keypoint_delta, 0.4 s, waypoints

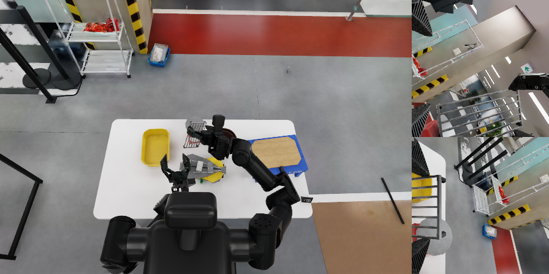R -23 1063 668, -44 49 75, 89 37 28, 87. L -140 1144 569, -18 -21 96, 83 49 27, 95. Camera 1374, 2 87 49, 100 -2 0

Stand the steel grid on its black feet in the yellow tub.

R456506489511491508476492496 L500501499501501501501500501
